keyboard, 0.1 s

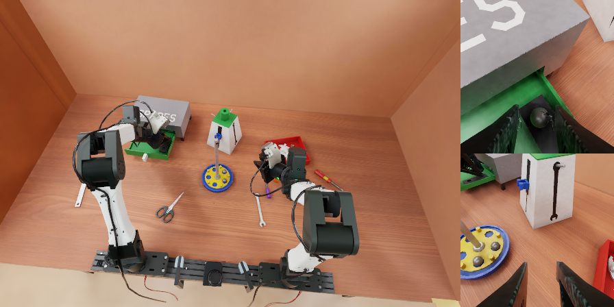R 128 799 499, -57 47 68, 77 1 64, 27. L -257 858 649, 47 73 50, 73 -1 -69, 33. Camera 920, 2 83 55, 100 -2 0

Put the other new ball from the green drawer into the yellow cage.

R> x1 L> f1 s1 x26
